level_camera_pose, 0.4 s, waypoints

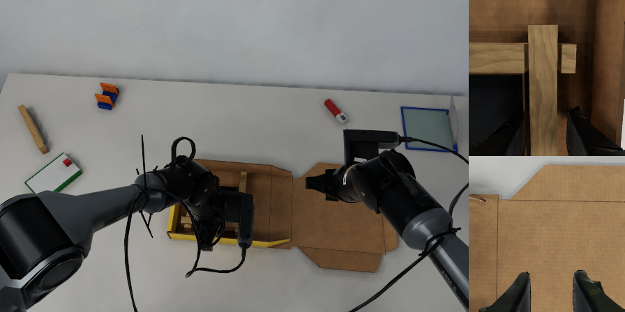R 193 676 282, 1 94 34, 100 1 -5, 25. L -33 794 248, 17 99 -2, -9 -1 -100, 26. Camera 821, 0 89 46, 100 0 0
R548669321501594534600501495025 L492698312517599498491499400026

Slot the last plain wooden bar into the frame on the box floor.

R548669321501594534600501496026 L490686316517599500501500400026
